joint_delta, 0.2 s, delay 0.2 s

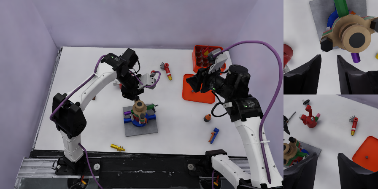R joints 7 55 66 -32 -25 0, 284 -194 340, 79 53 -31, 51 -85 -14, 34. L joints -35 108 104 -72 25 53, 291 48 185, -6 -46 -88, -100 4 4, 27. Camera -166 15 965, 51 0 -86, 0 -100 0

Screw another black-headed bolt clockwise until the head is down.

R500500500500500500499 L503479490514506511499
